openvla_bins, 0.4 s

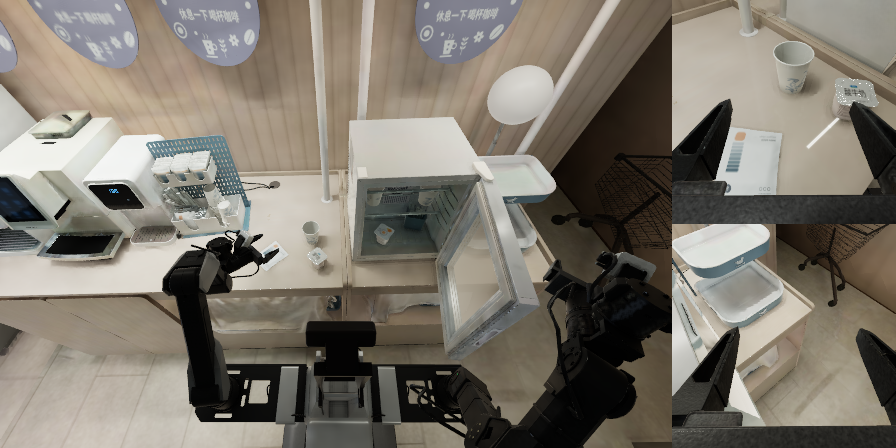R 478 104 514, 62 -34 71, 76 49 -42, 90. L -247 71 981, 64 -40 65, 75 50 -43, 90. Camera 965, -2 -64 -77

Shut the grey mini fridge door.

114 145 163 92 95 130 255 128 128 128 128 128 128 255
